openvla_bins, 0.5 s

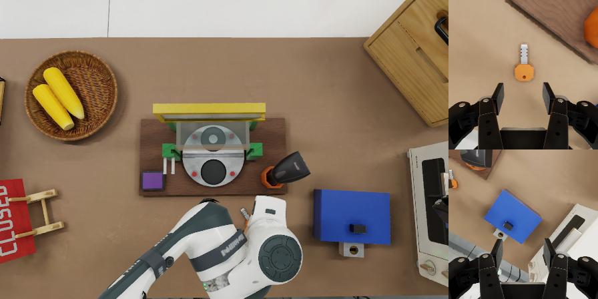R 360 67 459, 1 13 99, 83 -55 6, 53. L 81 212 777, -1 13 99, 83 -55 8, 55. Camera 870, -1 -13 -99

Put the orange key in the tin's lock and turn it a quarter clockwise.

128 128 128 128 128 128 156 128 131 152 128 128 128 162
